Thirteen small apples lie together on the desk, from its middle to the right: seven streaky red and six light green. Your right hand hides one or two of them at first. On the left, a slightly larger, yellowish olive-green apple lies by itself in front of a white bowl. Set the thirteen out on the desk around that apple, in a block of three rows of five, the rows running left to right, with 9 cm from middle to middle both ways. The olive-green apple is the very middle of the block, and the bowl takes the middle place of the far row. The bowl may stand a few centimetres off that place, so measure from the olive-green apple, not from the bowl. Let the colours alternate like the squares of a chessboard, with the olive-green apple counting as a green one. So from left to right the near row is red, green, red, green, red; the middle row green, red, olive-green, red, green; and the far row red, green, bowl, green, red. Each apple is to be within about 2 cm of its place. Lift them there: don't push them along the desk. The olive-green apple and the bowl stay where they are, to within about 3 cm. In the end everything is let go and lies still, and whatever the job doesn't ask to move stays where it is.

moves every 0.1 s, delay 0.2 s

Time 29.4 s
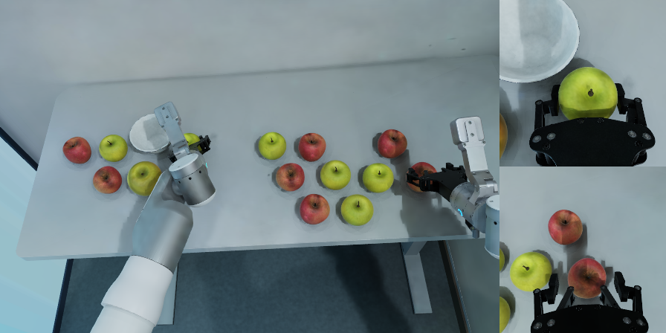C558 R576698364490565576599500513070e614654242 L447713395478564573591486539065e438663271

hold
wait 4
L500488496
L500476492
L509465482501503500500
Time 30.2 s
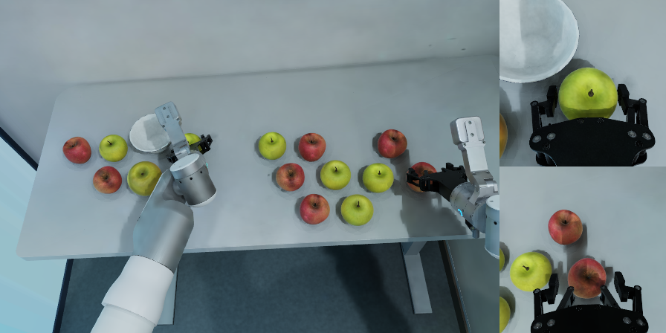C558 R576698364490565576599500513070e614654242 L447712395477564573591487539071e437664270

L517462473501507500500
L536472466502515501500
L547484462502519502500
L555499459502523503500
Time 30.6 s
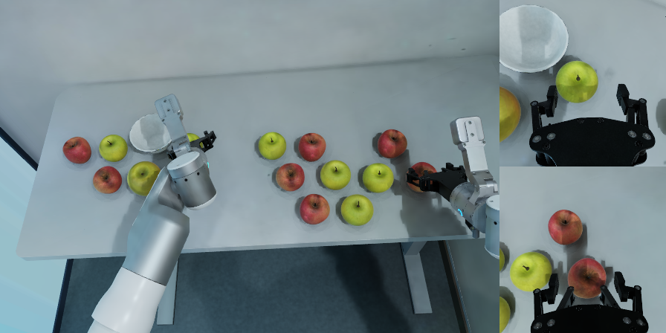C558 R576698364490565576599500513070e614654242 L454697387483563576594487532071e432669266

L556503461502525503500
L553507462502525504500
L552505464503525504500
L553507463502526504500
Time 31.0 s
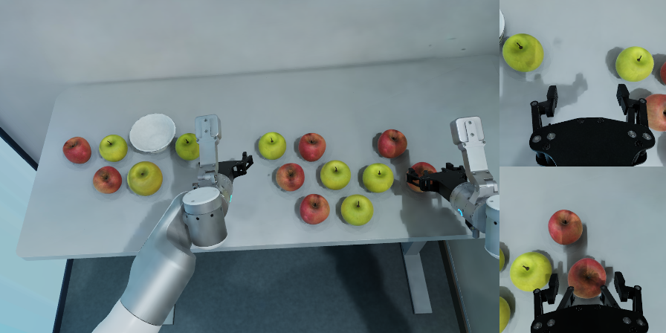C558 R576698364490565576599500513070e614654242 L476695372506560580600491499071e426675258

L554507463502526504500
L554506463502523504500
L553504464502520503500
L544502470502515502500
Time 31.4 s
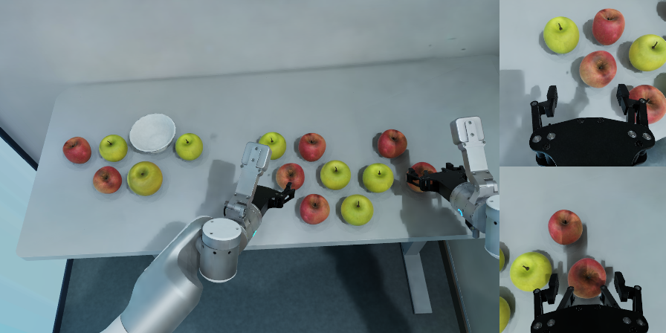C558 R576698364490565576599500513070e614654242 L499697357532558575593496464071e421675256

L535502477501511502500
L519501487500506501500
L507499495
hold
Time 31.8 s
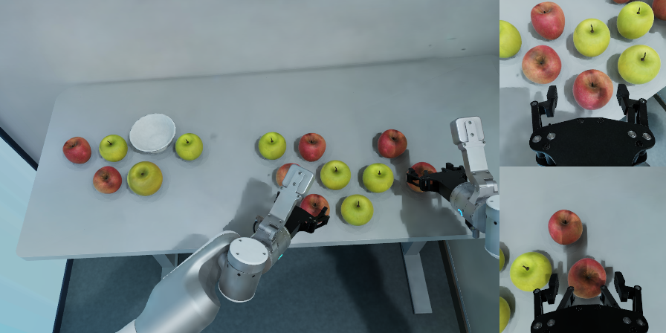C558 R576698364490565576599500513070e614654242 L515698347543558569585500447071e422675257

hold
L503509503
L506518506
L507526507
L507527508
